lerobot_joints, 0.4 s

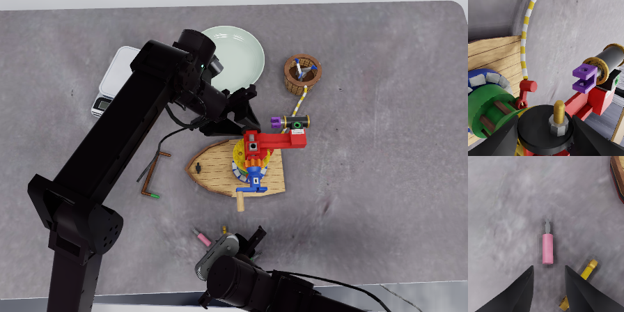R joints 69 95 47 -4 14 15, 182 50 55, 42 48 -77, 75 -66 0, 25. L joints -24 139 134 -73 45 -28, 411 -16 135, -19 -71 -68, 5 -69 72, 40. Camera 148 13 748, 32 0 -95, 0 -100 0
{"right_j1.pos": 69.0, "right_j2.pos": 95.2, "right_j3.pos": 47.5, "right_j4.pos": -3.9, "right_j5.pos": 14.1, "right_j6.pos": 14.9, "right_grip.pos": 28, "left_j1.pos": -24.4, "left_j2.pos": 138.6, "left_j3.pos": 134.1, "left_j4.pos": -73.1, "left_j5.pos": 45.1, "left_j6.pos": -27.6, "left_grip.pos": 45}

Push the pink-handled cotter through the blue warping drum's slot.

{"right_j1.pos": 68.3, "right_j2.pos": 98.9, "right_j3.pos": 47.7, "right_j4.pos": -0.1, "right_j5.pos": 13.7, "right_j6.pos": 14.4, "right_grip.pos": 27, "left_j1.pos": -24.4, "left_j2.pos": 138.6, "left_j3.pos": 134.1, "left_j4.pos": -73.1, "left_j5.pos": 45.1, "left_j6.pos": -27.6, "left_grip.pos": 0}
